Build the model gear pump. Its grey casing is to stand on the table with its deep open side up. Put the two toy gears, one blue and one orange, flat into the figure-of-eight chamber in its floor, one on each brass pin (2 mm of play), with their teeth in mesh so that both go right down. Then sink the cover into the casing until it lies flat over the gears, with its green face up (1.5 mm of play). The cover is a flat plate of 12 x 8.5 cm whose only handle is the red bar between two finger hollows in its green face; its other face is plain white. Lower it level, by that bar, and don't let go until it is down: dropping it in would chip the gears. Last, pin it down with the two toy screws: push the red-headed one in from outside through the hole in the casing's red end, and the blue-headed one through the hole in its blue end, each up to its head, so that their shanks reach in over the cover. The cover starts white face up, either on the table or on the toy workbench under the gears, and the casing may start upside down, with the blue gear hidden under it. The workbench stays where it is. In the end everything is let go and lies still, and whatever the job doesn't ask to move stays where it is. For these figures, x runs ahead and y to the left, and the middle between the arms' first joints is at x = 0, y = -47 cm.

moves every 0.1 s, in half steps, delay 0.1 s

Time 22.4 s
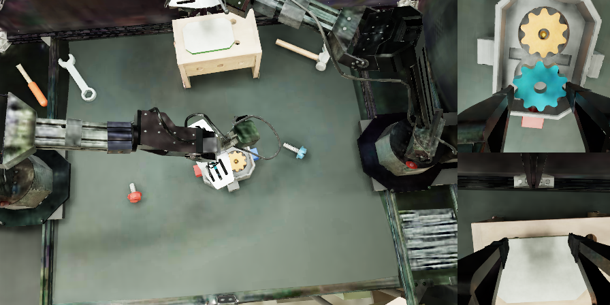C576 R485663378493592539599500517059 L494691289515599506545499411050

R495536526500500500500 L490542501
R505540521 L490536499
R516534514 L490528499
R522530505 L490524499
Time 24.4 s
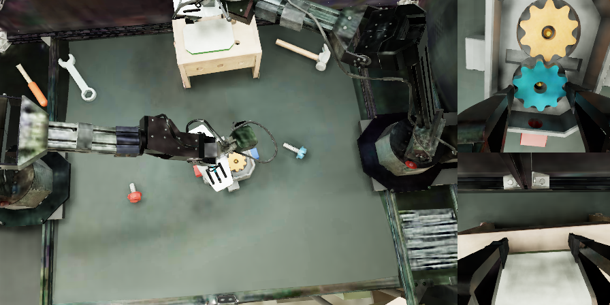C576 R488672378495592540599500514059 L493699289514599506545500411050

R491500430500494500500
R486500434500492500500
R486500450500492500500
R485498460500492502500
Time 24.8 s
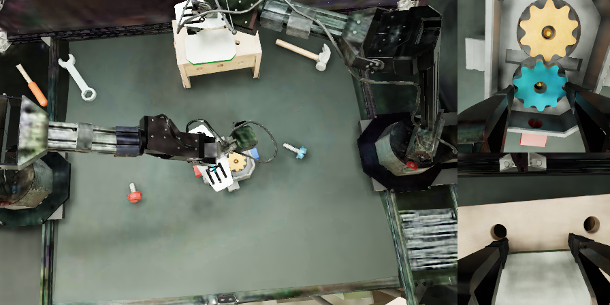C576 R489671371495592540599500513059 L493699289514599506545500411050

R484500468500494502500
R485500472
R483500472500494500500
R483498474500494500500
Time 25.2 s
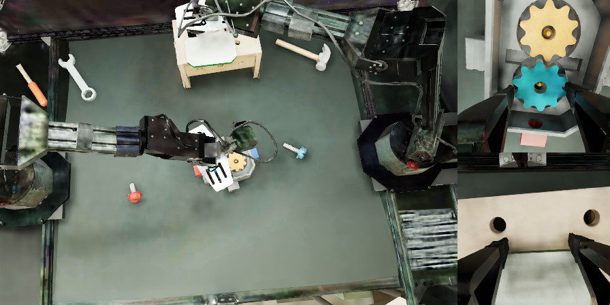C576 R489671370495592540599500513059 L493699289514599506545500411050

R481500473500492500500
R481496475500494502500
R482490486
R484482500
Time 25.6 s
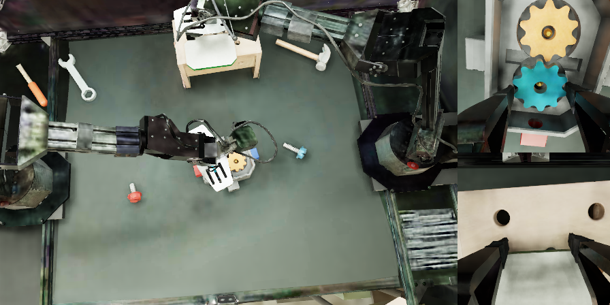C576 R488671367494592539599500515059 L493699289514599506545500411050

R491470507501496510500
R499466508500494516500
R518462488497494540495
R533458476496496560495
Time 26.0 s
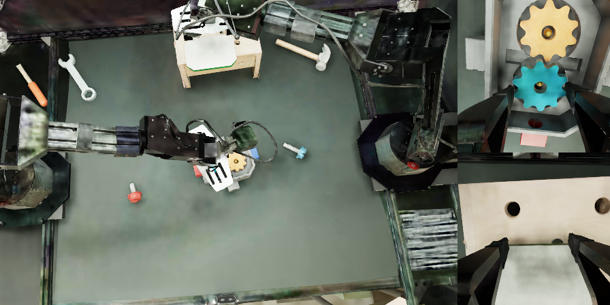C576 R487668365487592538598506518058 L493699289514599506545500411050

R543460461494502580491
R546466451493508588493
R549472444492512592491
R550476442492512592494
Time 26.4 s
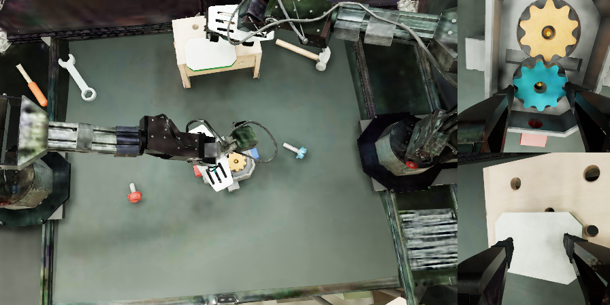C576 R494662357447578535585551515048 L493699289514599506545500411050

R549480446491514590492
R549484450491514586494
R539506463490516577494
R530530471487518569500
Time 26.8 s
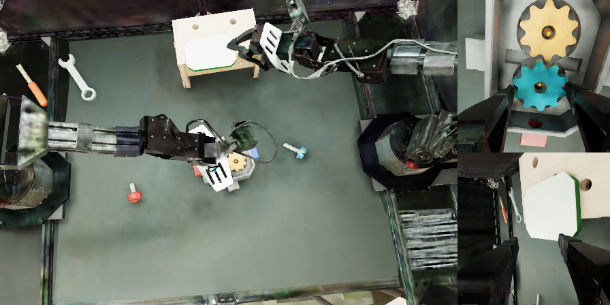C576 R503658347417542537547588504039 L493699289514599506545500411050

R516554484489516553500
R509576495493516541500
R504566502497514526500
R502552502500510516500
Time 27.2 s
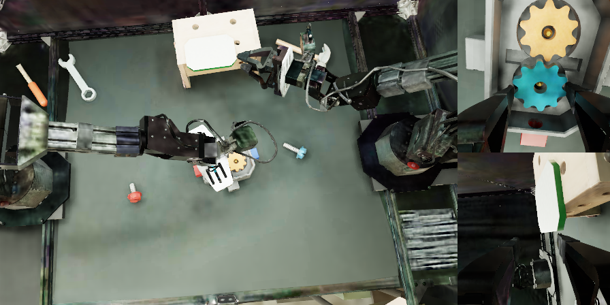C576 R506664344411515544514599495036 L493699289514599506545500411050

R504536502501504506500
R504526502
R504520502
R502520500
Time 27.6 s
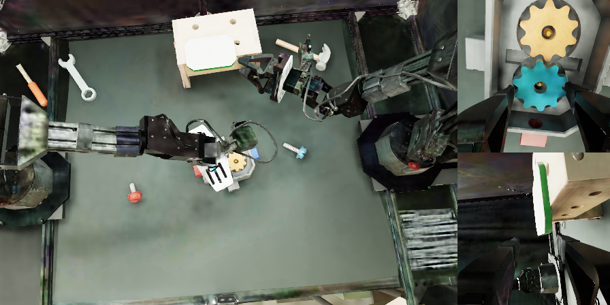C576 R506667344412508546507600495036 L493699289514599506545500411050

R504520500
R504520500
R502516502
R502510502
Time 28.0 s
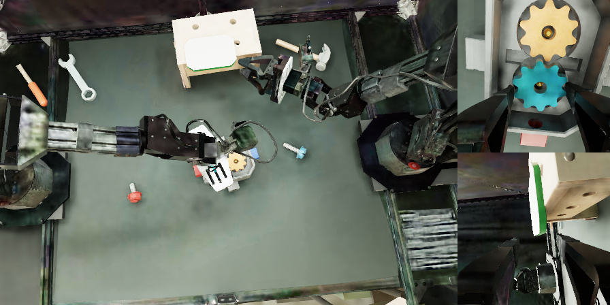C576 R506669344412510546508600495036 L493699289514599506545500411050

R500504500
hold
hold
hold
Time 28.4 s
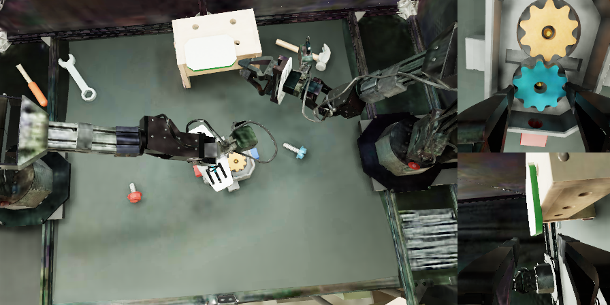C576 R506669344412510546509599495036 L493699289514599506545500411050

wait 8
R498500502 L500500500500500500506
R496500503
R487504506 L500498500500500500514
R480504512
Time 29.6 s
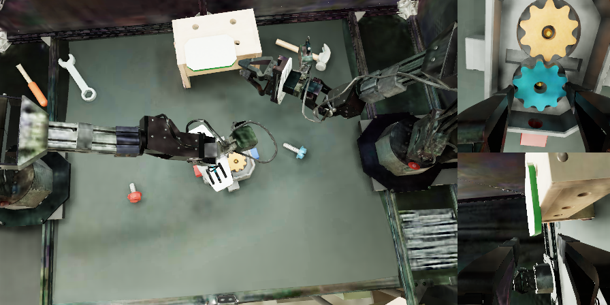C576 R506670344412511546509599495036 L493699289514599506545500411052

R474502515
R470498516
R470498516
R470496514
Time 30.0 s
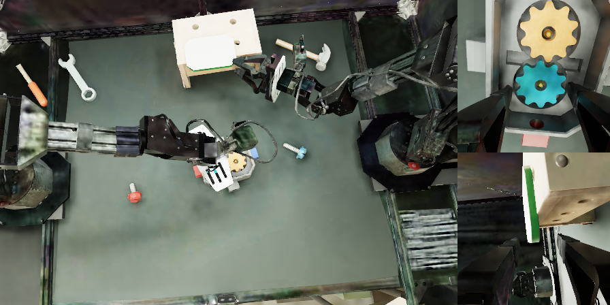C576 R502671346412511546510599495036 L493699289514599507545500411055

R476496511
R483494508
R487494504
R494496503
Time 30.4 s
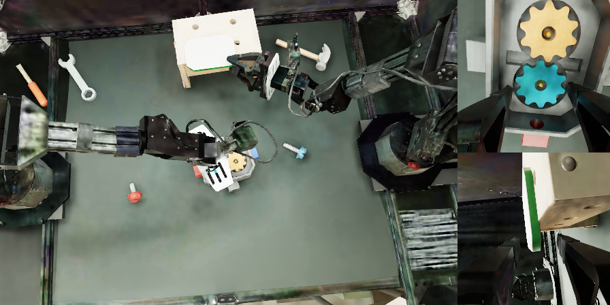C576 R499671347412511546510599495036 L493699289514599507545500411055

R494494501
R496494503
R494492501502500502464
R496494503500500502464
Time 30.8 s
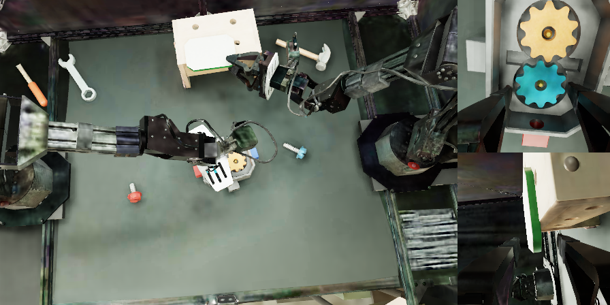C576 R499671348412511546510599495029 L493699289514599507545500411055

R498498502500500500478
R500502498498500500491
R500502500498500500491
R500502500500500498491
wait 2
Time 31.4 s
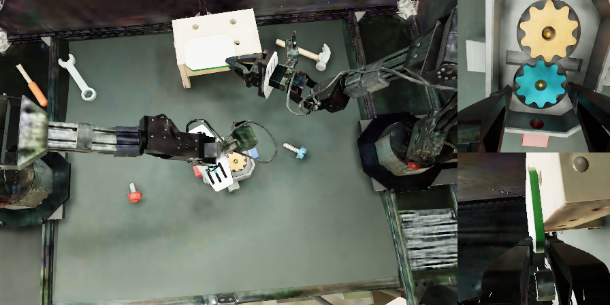C576 R498670348412510546509599495010 L493699289514599507545500411055

hold
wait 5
L502498500
L504496500
L504490502
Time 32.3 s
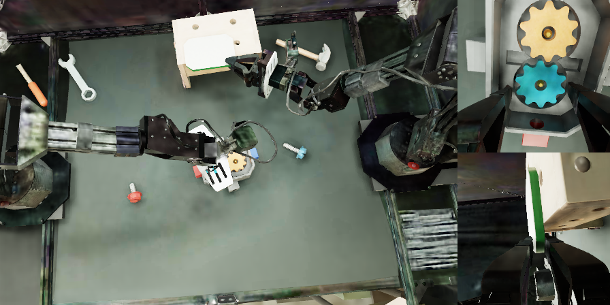C576 R498670348412510546509599496010 L493699289513599506545500411055

R500498500 L508482501
R498488500 L512462503500500498496
R496482501 L518442502
R496462500 L509420511500498496495
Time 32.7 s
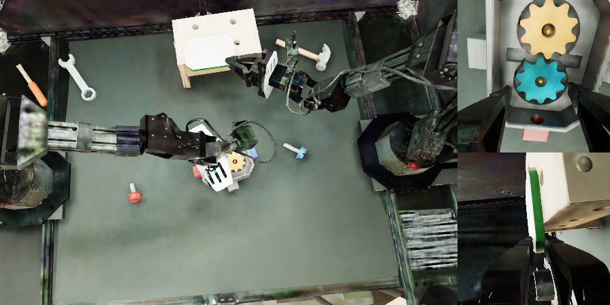C576 R498670348412511546510599495010 L492697288510599506546500411054

R496442501504500500491 L500400518500494498500
R495436493523496495491 L475386535498488500489
R495438489540492489491 L455380551496482501490
R495458479563486480492 L439376565496476503483
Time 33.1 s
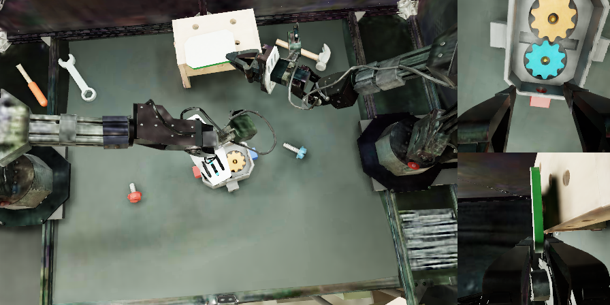C576 R499665348413514546515599499009 L489686289507600505548501412046

R494474469578482472492 L433376568495472505488
R495488463589480469491 L432380562494472503484
R495490459593480469492 L434388558494474501489
R497494459593480467491 L454414545496480500491
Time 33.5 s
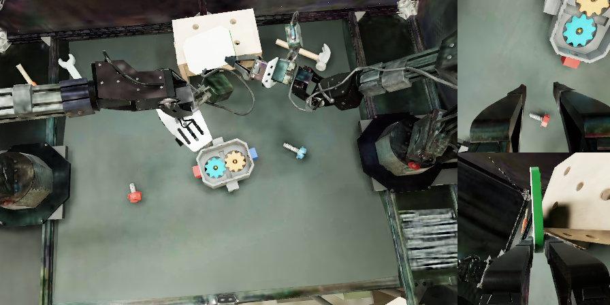C576 R498662344410510543534579551009 L475665301499600500562501421024

R497502459593480467492 L470438532498484498500
R499506462593482469492 L490462517500492496500
R497506461593482469492 L499474510503496494500
R499508460590482471491 L505482509503498494500
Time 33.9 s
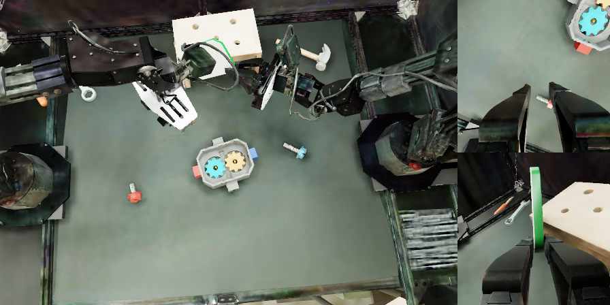C576 R498662339408506539538533586009 L469658305497600498567500426017

R499510460590482471491 L507484507503498494500
R499508462592484475492 L507486509503498494500
R499508460592484475491 L507486509503498494500
R501510460592484477492 L505488509
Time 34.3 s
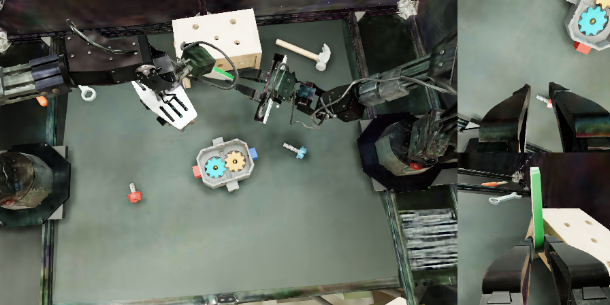C576 R499664333405504532528461588009 L469657305498600498567500426017

R501510460592484477492 L503492504
R501510460591484481492 L502494502
R501510460591486481492
R501508464587488485492 L509502509
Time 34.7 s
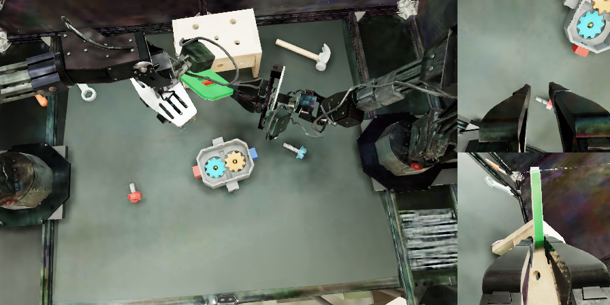C576 R499666327403502525511413549009 L470655306500600499568499427017

R501508462580488486492 L520500515
R502504472556490491491 L546504534
R501506478535492496492 L564512548
R501502488514496500492 L575516560
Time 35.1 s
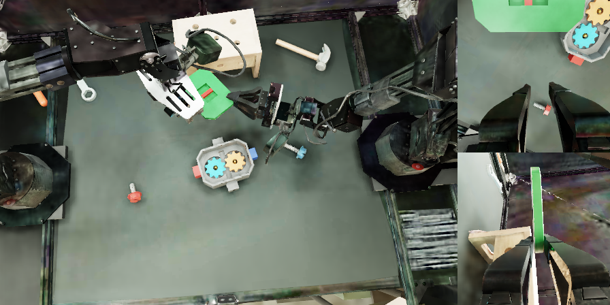C576 R499667323402501520500400504009 L475654309502600500569499427017

R501500490 L577516562
R501500492 L559514546
R499498492 L543512530
R501498492 L523510513
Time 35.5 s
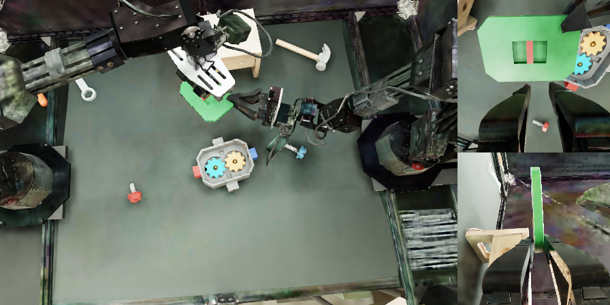C576 R499668322402501519499400498009 L487654319501600500569499428017

R501498494 L509510505
R501498494 L502508500
L500510500
L500510498
